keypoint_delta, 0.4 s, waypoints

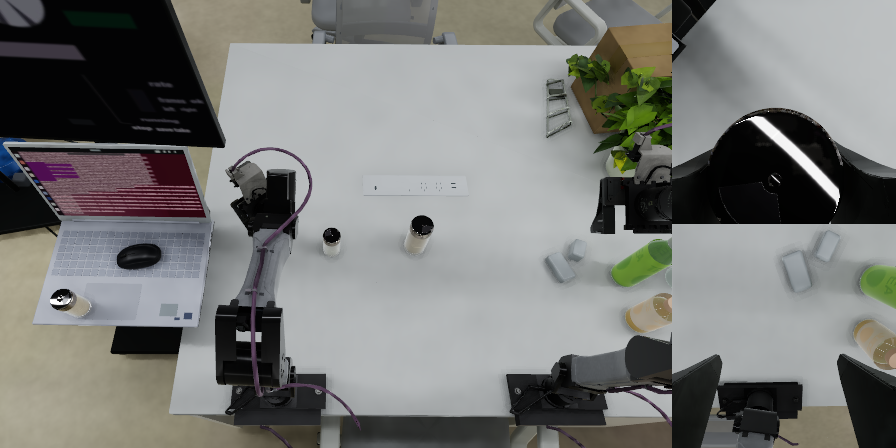R 552 748 390, 2 89 45, 100 -2 0, 87. L -171 910 497, -49 64 59, 76 -2 65, 55. Camera 1064, 1 89 46, 100 -1 0

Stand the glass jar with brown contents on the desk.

R500500500 L520551526453499466519496516
